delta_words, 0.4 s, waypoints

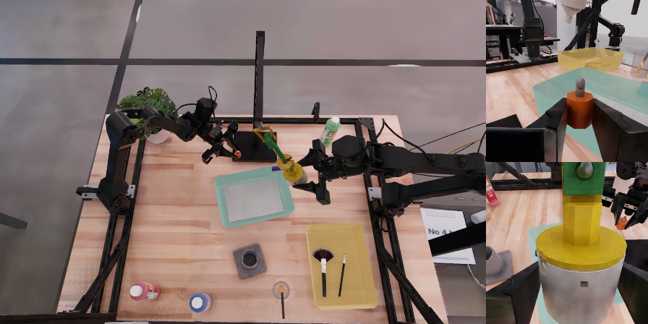R 146 790 326, -85 53 3, 4 1 100, 58. L -31 911 460, 80 9 -59, -59 -1 -80, 19. Camera 1025, -1 90 43, 100 1 0

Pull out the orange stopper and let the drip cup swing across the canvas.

R close 12 L left 1 down 1 away 2 tipnear 1 close 13
